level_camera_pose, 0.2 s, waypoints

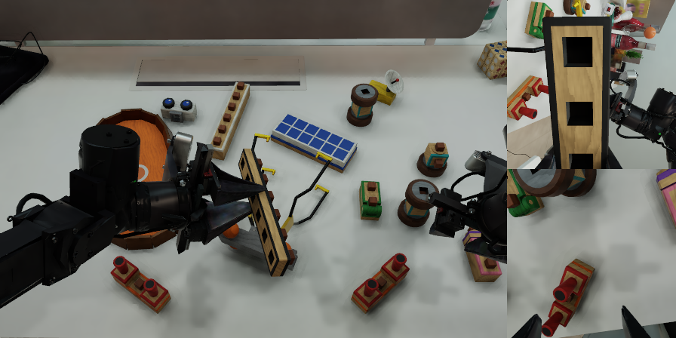R 270 572 315, -22 95 23, 90 29 -32, 54. L -11 486 327, 90 32 30, 27 -94 22, 31. Camera 698, -1 79 61, 100 2 0
R568643329478595523590529468054 L497621332590532530527406522031

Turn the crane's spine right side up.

R552634329456579543566561457054 L498623337586528543505412546018
